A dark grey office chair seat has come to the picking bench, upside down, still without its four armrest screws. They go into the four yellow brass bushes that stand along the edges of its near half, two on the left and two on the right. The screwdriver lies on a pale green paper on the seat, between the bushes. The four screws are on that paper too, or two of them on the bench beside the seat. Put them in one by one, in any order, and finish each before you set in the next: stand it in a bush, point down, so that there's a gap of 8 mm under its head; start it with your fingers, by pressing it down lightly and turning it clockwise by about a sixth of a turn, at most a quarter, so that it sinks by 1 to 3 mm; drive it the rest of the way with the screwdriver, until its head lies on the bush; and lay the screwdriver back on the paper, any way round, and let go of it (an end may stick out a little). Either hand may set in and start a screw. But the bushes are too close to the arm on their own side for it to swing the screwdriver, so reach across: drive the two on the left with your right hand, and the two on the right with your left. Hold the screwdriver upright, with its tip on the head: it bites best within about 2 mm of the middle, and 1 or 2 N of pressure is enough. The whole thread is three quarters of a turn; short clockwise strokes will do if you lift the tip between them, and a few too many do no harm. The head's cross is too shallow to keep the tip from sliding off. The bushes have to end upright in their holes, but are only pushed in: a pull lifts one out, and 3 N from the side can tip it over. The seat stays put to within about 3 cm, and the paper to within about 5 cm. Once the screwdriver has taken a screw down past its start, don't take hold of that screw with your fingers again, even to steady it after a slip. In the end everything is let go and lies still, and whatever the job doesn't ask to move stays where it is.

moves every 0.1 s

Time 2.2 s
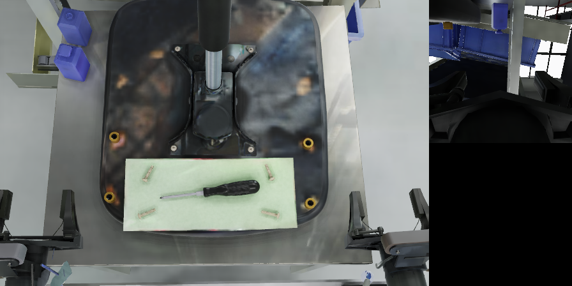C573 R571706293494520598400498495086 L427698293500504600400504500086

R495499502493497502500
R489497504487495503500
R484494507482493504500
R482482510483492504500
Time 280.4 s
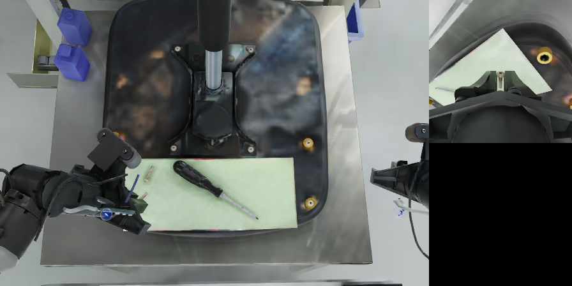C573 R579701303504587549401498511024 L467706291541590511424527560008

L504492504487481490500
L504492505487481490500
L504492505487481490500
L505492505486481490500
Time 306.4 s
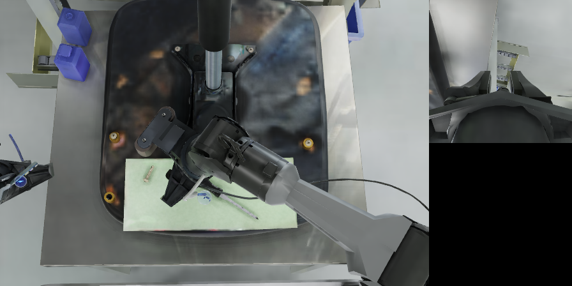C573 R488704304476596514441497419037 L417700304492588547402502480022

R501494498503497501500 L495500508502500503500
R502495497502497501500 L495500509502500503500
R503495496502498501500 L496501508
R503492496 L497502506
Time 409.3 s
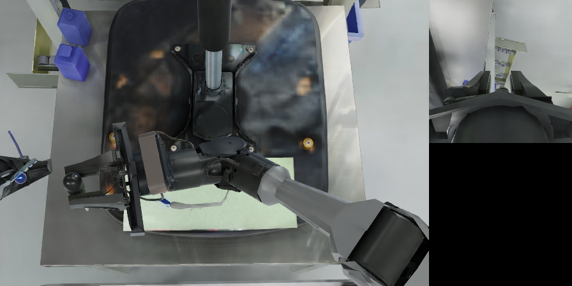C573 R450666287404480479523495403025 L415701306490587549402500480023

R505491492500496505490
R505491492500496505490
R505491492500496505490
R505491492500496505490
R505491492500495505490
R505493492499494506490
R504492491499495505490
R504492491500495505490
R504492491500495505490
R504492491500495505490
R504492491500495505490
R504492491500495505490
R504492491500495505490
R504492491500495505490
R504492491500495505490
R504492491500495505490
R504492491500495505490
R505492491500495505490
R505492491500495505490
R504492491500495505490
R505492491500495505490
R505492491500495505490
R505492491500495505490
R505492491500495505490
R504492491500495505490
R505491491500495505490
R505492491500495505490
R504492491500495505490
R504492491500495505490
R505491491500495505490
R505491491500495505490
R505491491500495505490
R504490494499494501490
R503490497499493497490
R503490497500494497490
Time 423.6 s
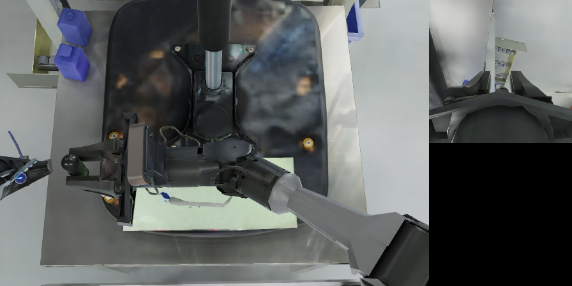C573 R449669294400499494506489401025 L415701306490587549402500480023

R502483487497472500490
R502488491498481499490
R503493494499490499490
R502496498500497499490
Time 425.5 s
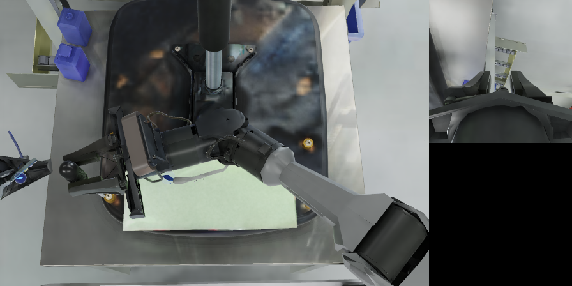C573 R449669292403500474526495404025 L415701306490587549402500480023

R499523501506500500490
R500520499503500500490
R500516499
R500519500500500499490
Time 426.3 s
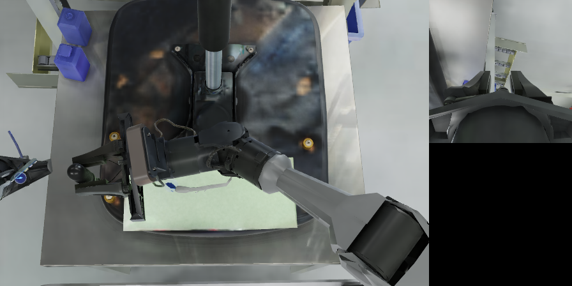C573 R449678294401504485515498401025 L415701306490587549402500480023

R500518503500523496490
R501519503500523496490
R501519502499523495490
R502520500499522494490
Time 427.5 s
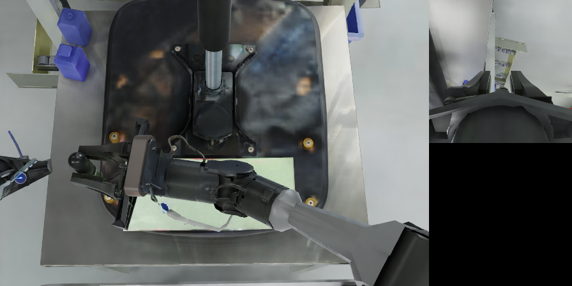C573 R450675297401503511489496401025 L415701306490587549402500480023

R497495479505469502490
R498499480503469501490
R500502481502470500490
R501505484501479500490
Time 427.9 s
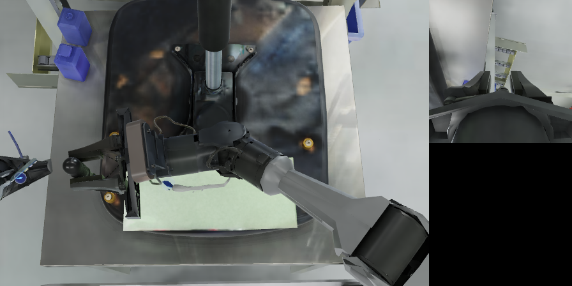C573 R449674294402501483517498402025 L415701306490587549402500480023

R502507487501487500490
R501514491501494498490
R500519495501496497490
R500523499501505496490
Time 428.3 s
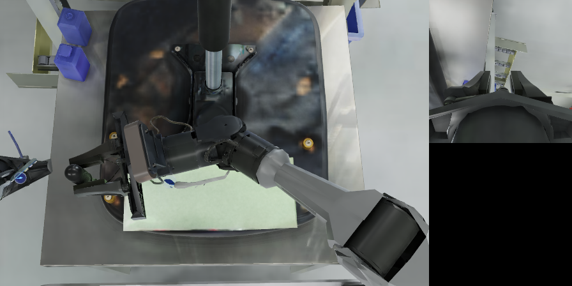C573 R449677293403503477523498403025 L415701306490587549402500480023

R500525501500514495490
R500521502500520495490
R500518503500523495490
R501519503499523495490
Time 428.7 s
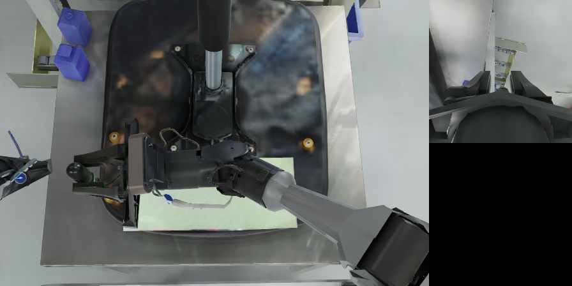C573 R449678294400504499501498400025 L415701306490587549402500480023

R501520502499522495490
R502521500499521495490
R502522499499521494490
R501503495501513499490
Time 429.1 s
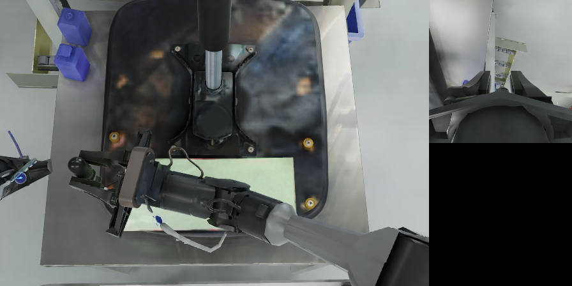C573 R449678296403505526474496403025 L415701306490587549402500480023

R500485492504504504490
R499483488503490504490
R499482485503480504490
R499480484502474503490
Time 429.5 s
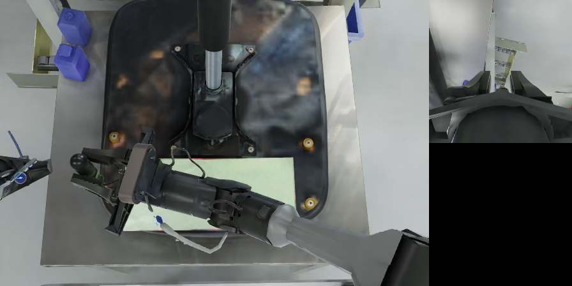C573 R450677297403506523477492403025 L415701306490587549402500480023

R498477481501471504490
R497480479500469504490
R497486478499469502490
R498491479498470500490
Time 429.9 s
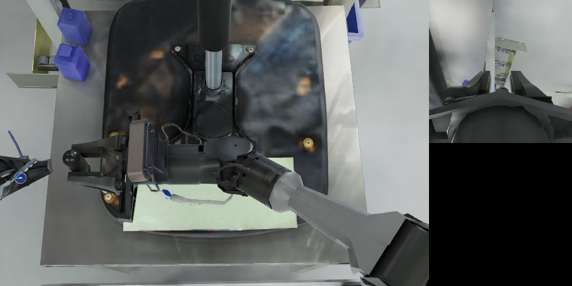C573 R449670296400501496504489401025 L415701306490587549402500480023

R499492481497471499490
R500496485498479499490
R501500489498487499490
R501503493499494500490
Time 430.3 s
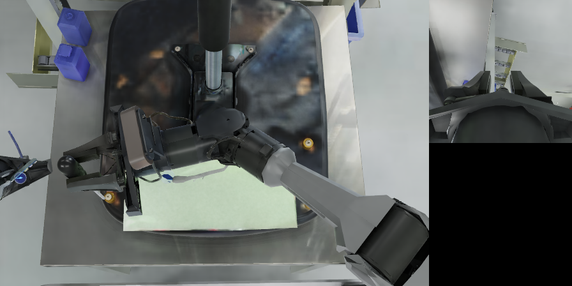C573 R449668292403501477523486404025 L415701306490587549402500480023

R500503495499497500490
R500503497
R500503498
R500502498
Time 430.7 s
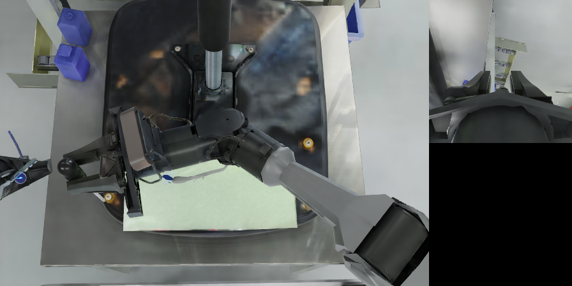C573 R449668292403501475524486404025 L415701306490587549402500480023

R500502499
hold
hold
hold
R500504500503500500490
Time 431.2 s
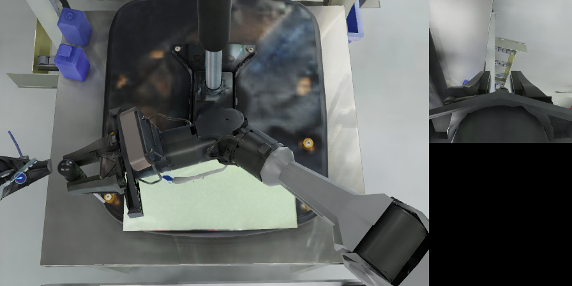C573 R449668292403501475525486404025 L415701306490587549402500480023

R500508500505500501490
R500511500507500501490
R500514500507500501490
R500514500507500502490
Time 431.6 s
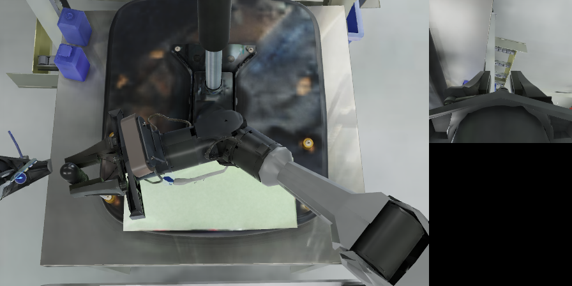C573 R449671291403502474526493404025 L415701306490587549402500480023

R500513500507500502490
R500512500504500502490
R501510500
R500514500501501499490
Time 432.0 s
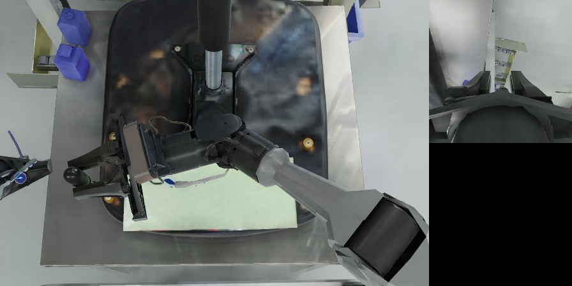C573 R449675292404502474526498403025 L415701306490587549402500480023

R500520501501501497490
R500522503500509496490
R499525505500517494490
R499525507499524493490
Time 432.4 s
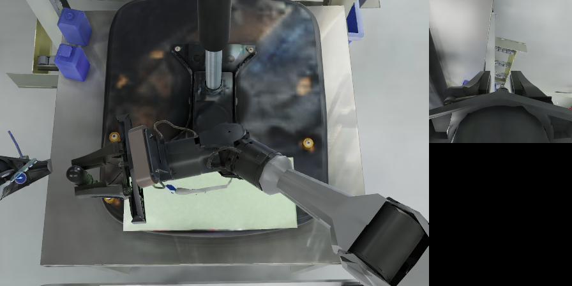C573 R449676292401501484516498401025 L415701306490587549402500480023

R499525508500526493490
R500526507500526493490
R501527506499525492490
R502528504499524491490
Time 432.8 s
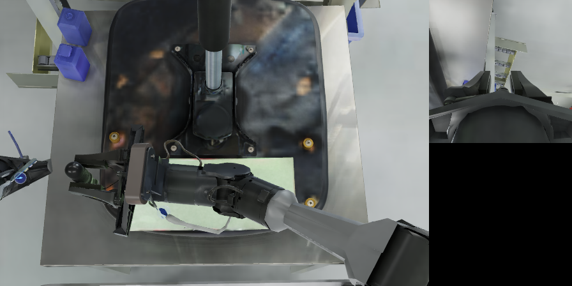C573 R449677294401501513487497401025 L415701306490587549402500480023

R502529502499523490490
R502529499499522491490
R502529497499521491490
R502510496502513496490
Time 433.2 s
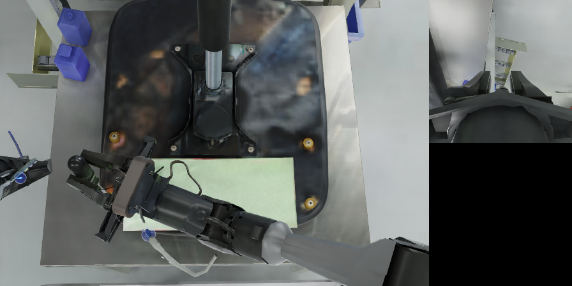C573 R449677297408502540460493408025 L415701306490587549402500480023

R501491494506506500490
R499489490505491500490
R497487487505481500490
R497484485504474500490
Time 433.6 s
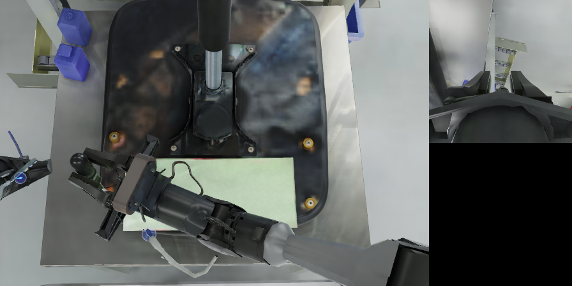C573 R450677297407504536463491407025 L415701306490587549402500480023

R496481483504471500490
R497478481503470501490
R497476480503469502490
R497478479502469503490
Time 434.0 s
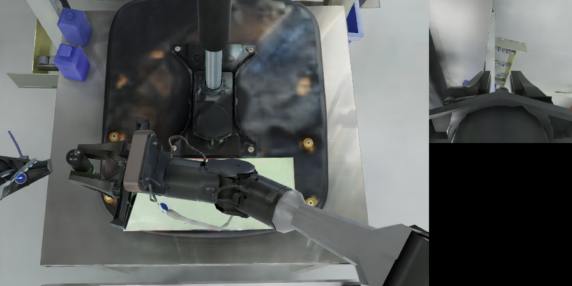C573 R450672296401503511489489401025 L415701306490587549402500480023

R497484480501469501490
R498487481499470500490
R499489484498471499490
R501493487499480499490
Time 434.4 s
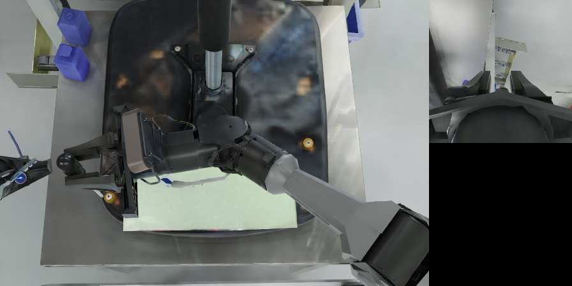C573 R449667293401501484516487402025 L415701306490587549402500480023

R501497491499489499490
R501499495500496500490
hold
hold
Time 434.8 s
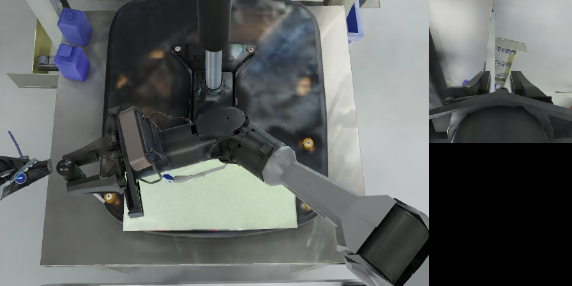C573 R449666291403501474526486404025 L415701306490587549402500480023

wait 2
R499505501502500500490
R499510501505500501490
R499515501507499501490
R500517500507499502490
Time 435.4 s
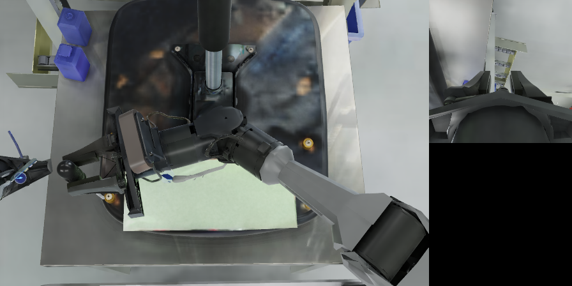C573 R449668291404502473526490404025 L415701306490587549402500480023

R501519500506499502490
R501520500506499502490
R501516500505499501490
R501513499
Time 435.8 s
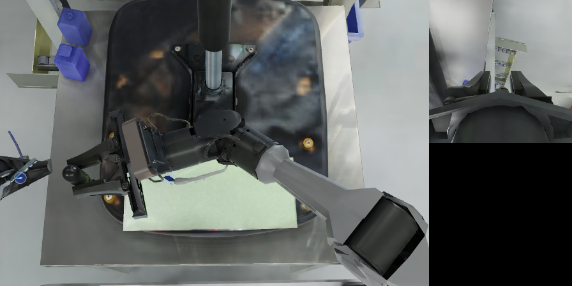C573 R449675292404503472528498404025 L415701306490587549402500480023

R501516499501499499490
R500521499500500497490
R500523501500507496490
R500524503500514494490
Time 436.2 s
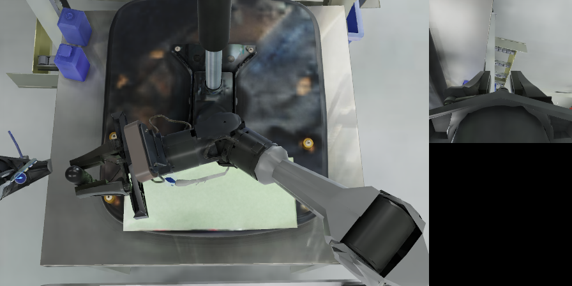C573 R449678293403503476524499403025 L415701306490587549402500480023

R500523504499519494490
R500519503500521495490
R501519503500522495490
R501520503500522494490
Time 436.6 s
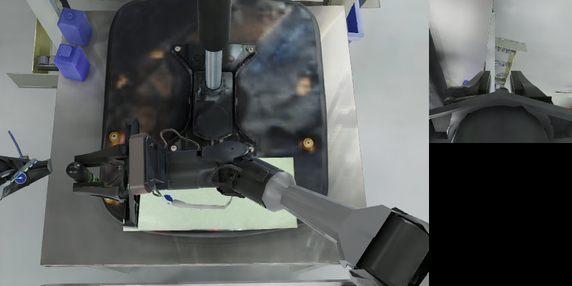C573 R449678294400503499501498400025 L415701306490587549402500480023

R502521502499521494490
R502522501499520493490
R503522498499519493490
R503523497500518492490
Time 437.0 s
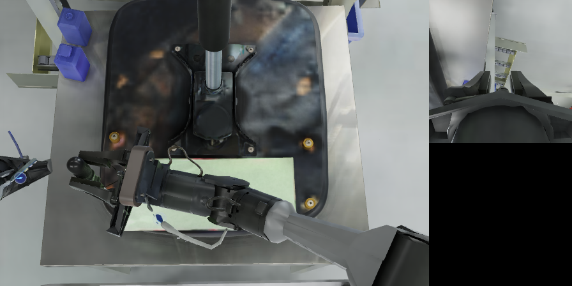C573 R449679296403504524476495403025 L415701306490587549402500480023

R502505494502510498490
R501486491505503503490
R499487487505489502490
R498488484506479502490
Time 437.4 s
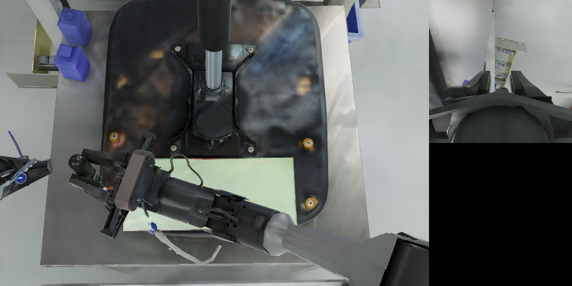C573 R449679297405505529470494405025 L415701306490587549402500480023

R498488482506472502490
R498487481507469502490
R497489479506467502490
R498493478505467501490
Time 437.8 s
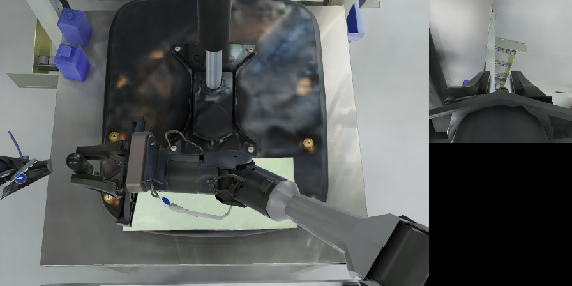C573 R449676296400503503497496400025 L415701306490587549402500480023

R500497478504468501490
R501501480503469500490
R502503484502478500490
R502505488501487499490
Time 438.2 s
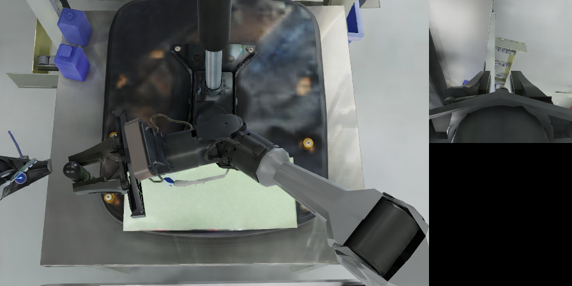C573 R449676293403502476524498403025 L415701306490587549402500480023

R502512493501494498490
R501518496501497497490
R500520500501505495490
R500523501501513494490
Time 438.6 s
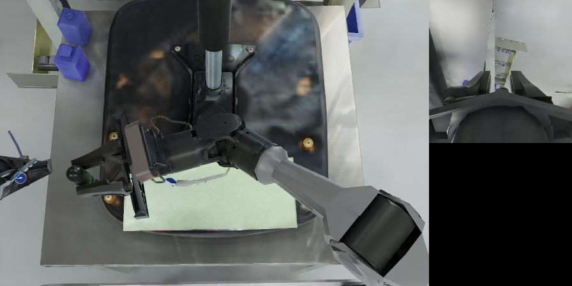C573 R449679293403504476524498403025 L415701306490587549402500480023

R499520502500518495490
R500519503500521495490
R501519504500522494490
R501520504500522494490
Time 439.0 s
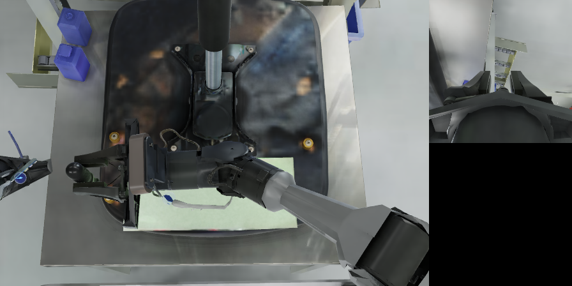C573 R449679294400504499501498400025 L415701306490587549402500480023

R502521502500521494490
R503522501499520493490
R503523499499519493490
R503524497499518492490
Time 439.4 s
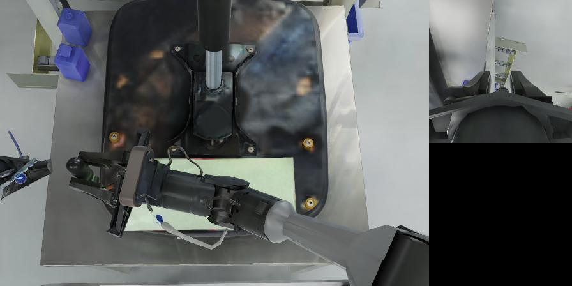C573 R449679296403504524476495403025 L415701306490587549402500480023

R502505494502511498490
R501487491505503503490
R500487488505494502490
R499488486504487501490
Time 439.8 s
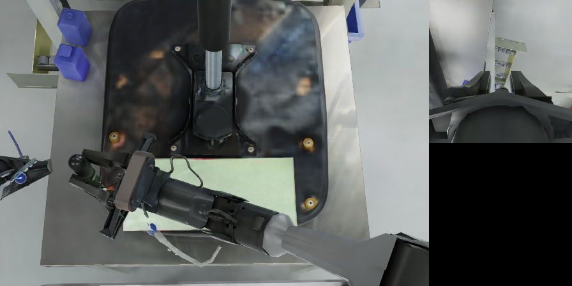C573 R449679297405505531469493405025 L415701306490587549402500480023

R499488485504484501490
R499487484503482502490
R498484483503477502490
R498482482502473503490
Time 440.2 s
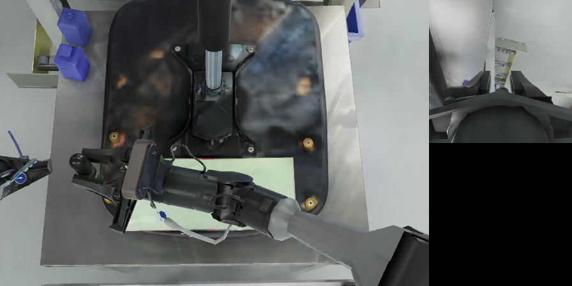C573 R450678297402506520479491403025 L415701306490587549402500480023

R498482481501469503490
R498487480499468502490
R499491480498468501490
R500493481497469500490
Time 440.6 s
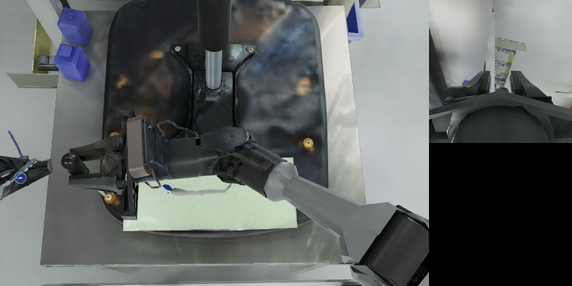C573 R449672295400502491509488401025 L415701306490587549402500480023

R502496485499478499490
R502499489499487499490
R502500492500495499490
R501500495
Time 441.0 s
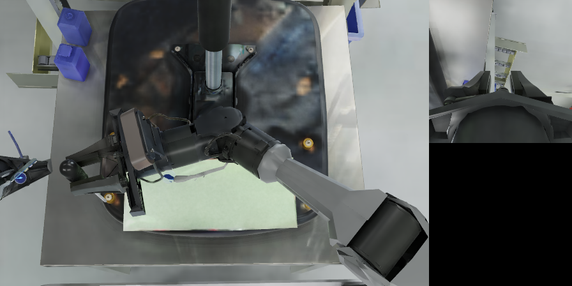C573 R449671292404502473527486405025 L415701306490587549402500480023

R501500497
R501499497
R500500497
R500499498
R500499498
R500499498
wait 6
R500503499504500501490
R500507499507499501490
R500510499510499502490
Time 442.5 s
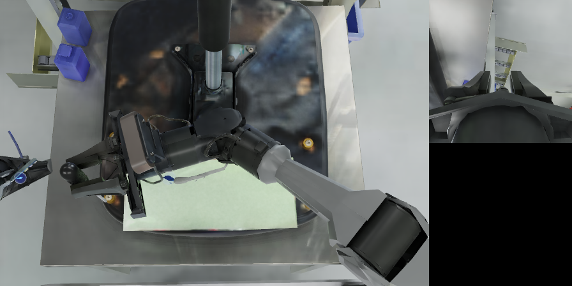C573 R449672291404502472528489405025 L415701306490587549402500480023

R499512499511500502490
R499514500507500501490
R498515502504500500490
R498519504501501498490
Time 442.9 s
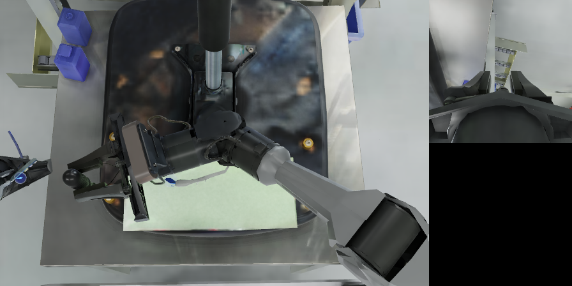C573 R450675290404503471529498404025 L415701306490587549402500480023

R497525505500501497490
R498525506500506496490
R497522507500510496490
R497520509500514496490
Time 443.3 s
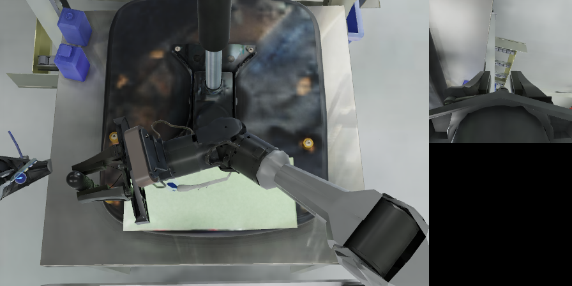C573 R450679291403505476524497403025 L415701306490587549402500480023

R497519509501515495490
R498519510501519495490
R499519511501523495490
R500520512500526495490
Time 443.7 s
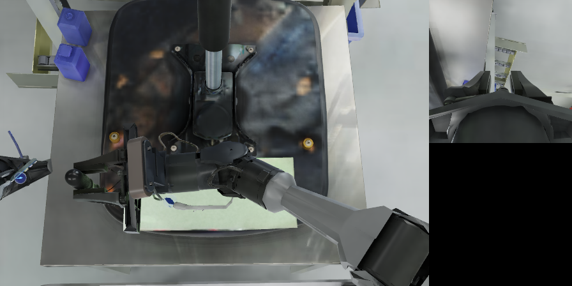C573 R449679292400505495504496400025 L415701306490587549402500480023

R501521513500527494490
R501522511500526493490
R502524508500525493490
R502524506500524493490
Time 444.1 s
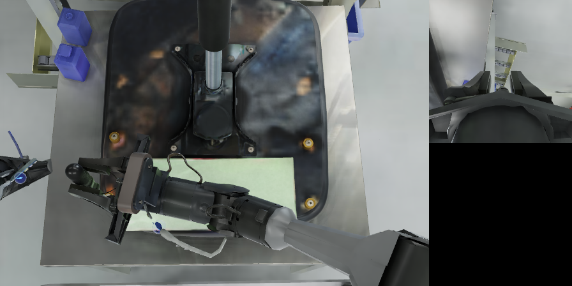C573 R449679294403506525475494403025 L415701306490587549402500480023

R501523503500523493490
R501505501503515497490
R500486501507507502490
R498486496507492501490
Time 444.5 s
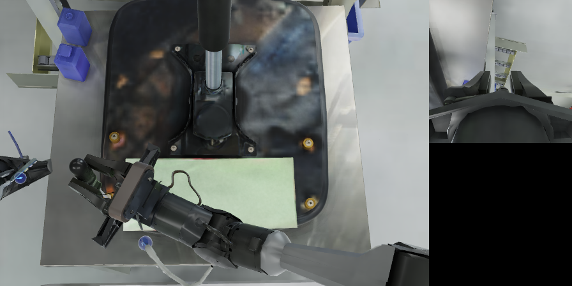C573 R450679295410507542457491410025 L415701306490587549402500480023

R496485493507481501490
R496485491505474501490
R496483488505471502490
R496483486504470502490
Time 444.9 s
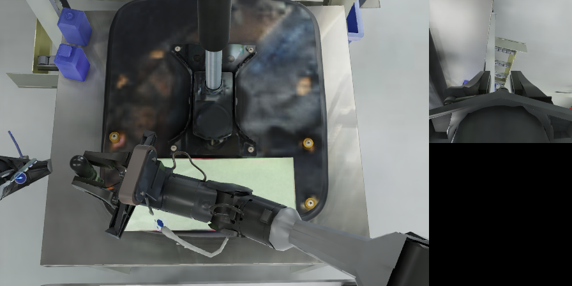C573 R450677296403507523476489403024 L415701306490587549402500480023

R495483484503469503490
R495489484502469502490
R496495485500469501490
R498498487499470499490
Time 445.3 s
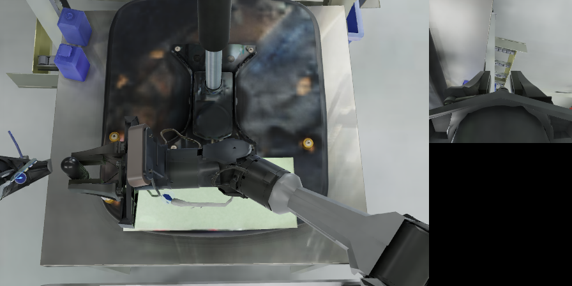C573 R449672293400503492507487401024 L415701306490587549402500480023

R499499489498471499490
R500501494499481498490
R500503497499490499490
R500505501500497499490
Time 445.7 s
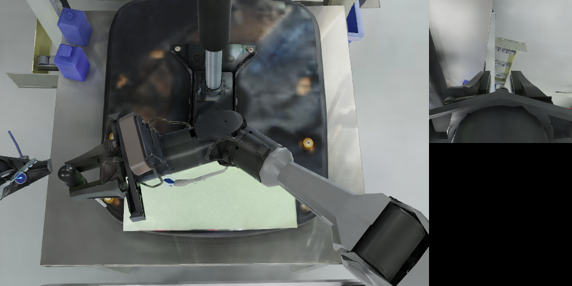C573 R449670290404502472528485405024 L415701306490587549402500480023

R499504504
R498504506
R498504506
R499503506
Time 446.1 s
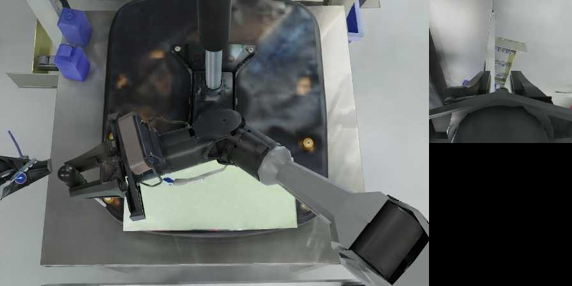C573 R449671290404503471528485405024 L415701306490587549402500480023

R500502504
R500500502
hold
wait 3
R500504500504500501490
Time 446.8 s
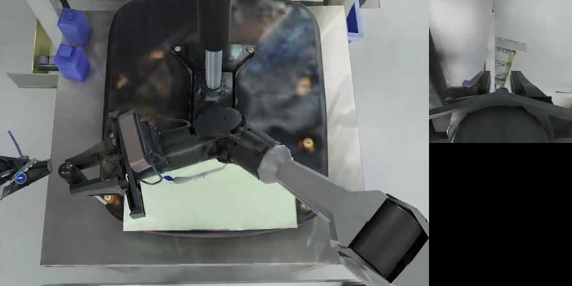C573 R449671291404503472527485405024 L415701306490587549402500480023

R499508500507500502490
R499512500510500502490
R499514500510500503490
R500514499506500502490
